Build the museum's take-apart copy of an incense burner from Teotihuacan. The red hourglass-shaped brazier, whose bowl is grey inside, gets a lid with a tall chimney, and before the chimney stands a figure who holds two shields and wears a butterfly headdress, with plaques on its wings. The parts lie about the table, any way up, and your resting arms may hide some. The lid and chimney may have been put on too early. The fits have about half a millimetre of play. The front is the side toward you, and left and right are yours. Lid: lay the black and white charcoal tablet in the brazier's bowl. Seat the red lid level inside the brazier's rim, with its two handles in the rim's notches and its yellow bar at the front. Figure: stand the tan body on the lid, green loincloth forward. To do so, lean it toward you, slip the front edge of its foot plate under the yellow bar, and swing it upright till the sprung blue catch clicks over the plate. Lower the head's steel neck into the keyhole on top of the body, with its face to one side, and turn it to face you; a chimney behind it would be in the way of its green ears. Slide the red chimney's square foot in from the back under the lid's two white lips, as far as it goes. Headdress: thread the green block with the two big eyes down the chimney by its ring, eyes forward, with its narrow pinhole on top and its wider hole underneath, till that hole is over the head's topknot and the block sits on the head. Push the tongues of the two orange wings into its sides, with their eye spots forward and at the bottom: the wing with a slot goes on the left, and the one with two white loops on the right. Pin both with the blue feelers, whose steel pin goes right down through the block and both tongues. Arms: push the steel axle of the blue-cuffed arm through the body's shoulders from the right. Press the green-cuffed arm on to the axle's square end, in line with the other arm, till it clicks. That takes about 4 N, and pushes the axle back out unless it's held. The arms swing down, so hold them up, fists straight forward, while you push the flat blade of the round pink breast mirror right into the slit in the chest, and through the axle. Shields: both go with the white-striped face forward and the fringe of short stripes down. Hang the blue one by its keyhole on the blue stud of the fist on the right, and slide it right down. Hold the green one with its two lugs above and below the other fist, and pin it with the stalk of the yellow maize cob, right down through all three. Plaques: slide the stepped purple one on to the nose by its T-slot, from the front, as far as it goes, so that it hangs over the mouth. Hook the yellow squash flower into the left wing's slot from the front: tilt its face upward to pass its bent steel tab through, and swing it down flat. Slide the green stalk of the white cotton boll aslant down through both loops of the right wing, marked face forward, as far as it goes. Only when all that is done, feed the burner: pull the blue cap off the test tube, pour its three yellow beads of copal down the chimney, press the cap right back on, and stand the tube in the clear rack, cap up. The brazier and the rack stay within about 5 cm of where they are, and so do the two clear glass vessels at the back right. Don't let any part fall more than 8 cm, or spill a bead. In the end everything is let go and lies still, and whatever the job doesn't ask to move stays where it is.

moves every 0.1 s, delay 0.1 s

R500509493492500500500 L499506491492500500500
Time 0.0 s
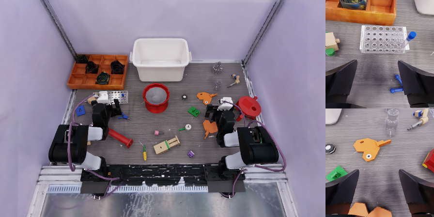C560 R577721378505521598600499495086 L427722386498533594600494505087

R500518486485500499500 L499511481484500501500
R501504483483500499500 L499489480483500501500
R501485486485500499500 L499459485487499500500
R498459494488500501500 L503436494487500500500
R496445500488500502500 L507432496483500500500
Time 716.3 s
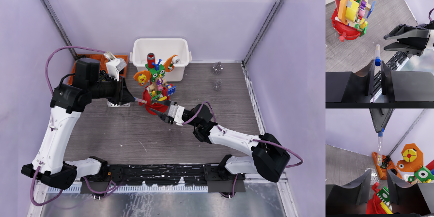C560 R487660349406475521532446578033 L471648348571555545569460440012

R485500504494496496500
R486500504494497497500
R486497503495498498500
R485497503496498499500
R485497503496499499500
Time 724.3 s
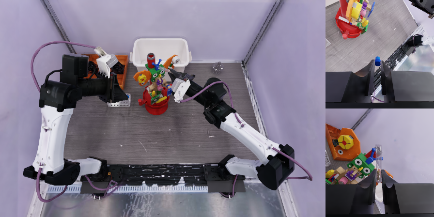C560 R509634375422482560547420538010 L466641347571554545568462438012

R489496569509534475491 L515473545545525505490
R474516551503522480491 L516471551551526506490
R472524532500513485491 L516469553554526507490
R486525515499507491491 L515467551556525508490
R495518507499505494491 L515465549556524508490
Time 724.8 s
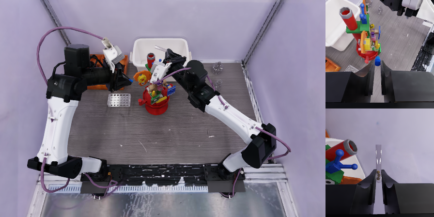C560 R504631394440490579535407515010 L470634364582535546547507412012

R498511503499503497491 L514466547557523509490
R497510502499502498491 L514466543557522509490
R496510502 L512465540559521509490
R495510502 L512463538561520509490
R495510501 L509468538562519509490
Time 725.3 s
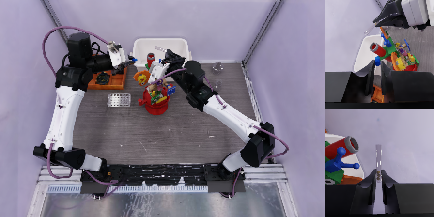C560 R505631395441490580534407513010 L474625381590516540521564427012

R495510501 L507474539563518509490
R495510502 L499497542553514508490
R495510502 L493516544544510507490
R497510503 L490526536528506505490
R498509502 L491525527517504504490
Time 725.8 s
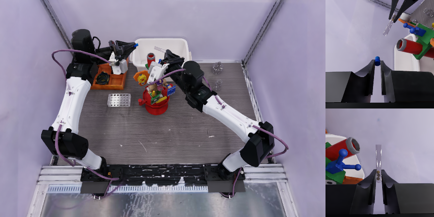C560 R504632395442491581534407513010 L473627396595505532507594467012

R499506501 L496510512511503502490
R500503500 L500500503508502501490
L502497499505501500490
L501498499
hold
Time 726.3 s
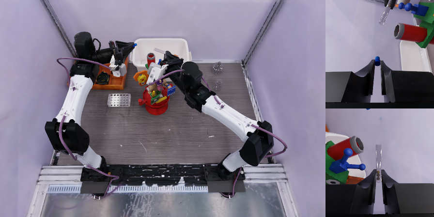C560 R504634395442492581533407514010 L471631402595503530504598479012

L501501499
L501501499
hold
L501499498
L500499498
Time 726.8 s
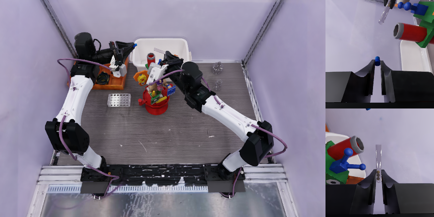C560 R504634395442492581533407514010 L471632402595503530504598479012

L500498499
L500497499
L500497498
L499497499
R499500499499500496491 L499497499
R499501498499500493491 L499497499
R498502497498500490491 L500497499
R497501497497500488491 L500497499
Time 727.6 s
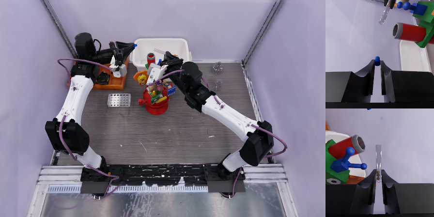C560 R503635395442494581530406515010 L471632402595503530504598478012

R497497496497500487491 L500497499
R498494497498500488491 L499498499
R500496498498501488491
R500499500498501489491
R500499501498501489491
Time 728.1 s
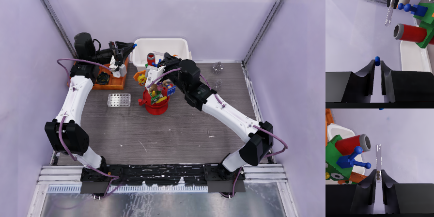C560 R502636394441504580517403517010 L471631401595503530504598479012

R500497500498501490491
R501495500498501490491
R501494499499501491491
R501495499499501491491
R501496499499501491491
